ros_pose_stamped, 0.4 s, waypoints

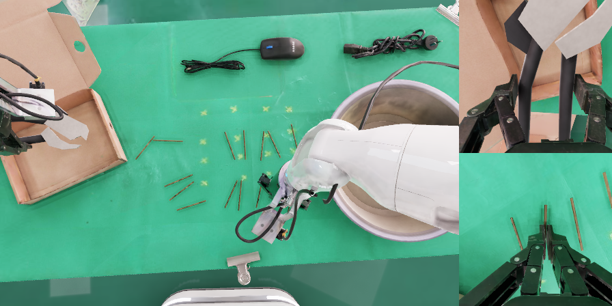R 297 -127 19, -9 6 -99, 51 86 0, 3. L 430 372 177, 2 4 -100, -99 -12 -2, 64. Camera 252 -20 953, 16 0 -99, -2 -100 0
right_pose: {position: {x: 0.2967, y: -0.1271, z: 0.0188}, orientation: {x: -0.267, y: -0.962, z: -0.015, w: 0.051}}
right_gripper: {position: 0.0032}
left_pose: {position: {x: 0.4304, y: 0.3720, z: 0.1767}, orientation: {x: -0.748, y: 0.664, z: 0.008, w: 0.023}}
left_gripper: {position: 0.0642}

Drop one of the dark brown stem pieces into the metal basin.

right_pose: {position: {x: 0.3285, y: -0.1879, z: 0.1377}, orientation: {x: -0.233, y: -0.971, z: 0.010, w: 0.055}}
right_gripper: {position: 0.0000}
left_pose: {position: {x: 0.4303, y: 0.3721, z: 0.1767}, orientation: {x: -0.748, y: 0.663, z: 0.007, w: 0.023}}
left_gripper: {position: 0.0230}
